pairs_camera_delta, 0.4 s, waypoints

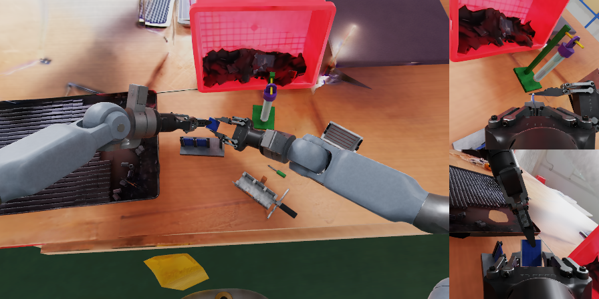R -29 -70 891, -78 -29 56, 36 -93 2, 34. L -45 -78 879, 74 -7 67, 67 25 -70, 3. Camera 901, 1 -43 -90

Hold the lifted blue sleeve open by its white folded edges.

R: position x=+0 y=+0 z=+0 rotation rx=-0.3 ry=+0.4 rz=+0.3 grip=-34 | L: position x=+1 y=+0 z=+0 rotation rx=+0.0 ry=+0.1 rz=+0.0 grip=+21
